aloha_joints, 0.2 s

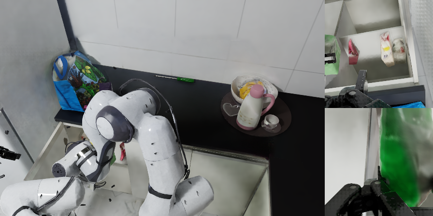R joints 34 30 26 -130 -88 125 144, 369 164 -88, 67 -21 -71, 27 96 -3, 48. L joints 11 -77 57 -163 33 112 47, 206 451 166, 44 -17 -88, 34 94 -1, 88. Camera -384 -193 1058, 70 5 -71, 6 -100 0
[0.187, -1.350, 0.996, -2.851, 0.582, 1.960, 0.827, 1.00, 0.590, 0.527, 0.451, -2.274, -1.536, 2.179, 2.521, 0.55]

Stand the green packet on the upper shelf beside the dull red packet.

[0.187, -1.350, 0.996, -2.851, 0.582, 1.960, 0.827, 1.00, 0.630, 0.638, 0.421, -2.198, -1.613, 2.150, 2.573, 0.11]
